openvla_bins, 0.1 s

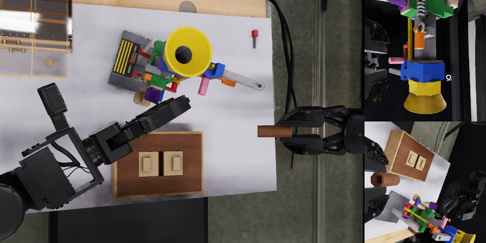R 221 20 720, -98 2 21, -8 -95 -30, 23. L -5 -32 596, 83 -48 27, 31 0 -95, 28. Camera 876, 30 -4 -95

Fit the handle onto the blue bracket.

128 124 122 121 117 133 0 128 128 128 128 128 128 85
